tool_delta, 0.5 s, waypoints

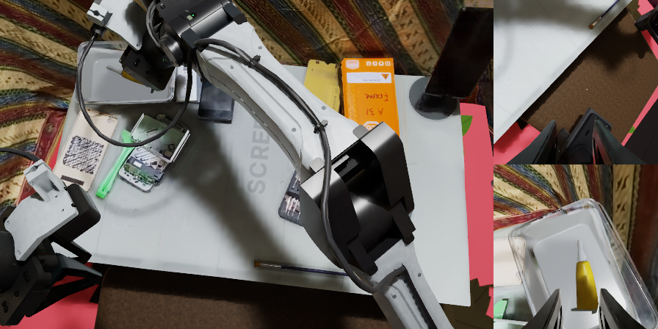R -181 582 338, -63 75 22, 36 3 93, 31. L -188 484 19, 53 85 -2, 59 -38 -71, 30. Camera 663, -1 96 28, 100 1 0

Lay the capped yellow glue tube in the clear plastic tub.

R520500466499504497499 L500500500500500500499
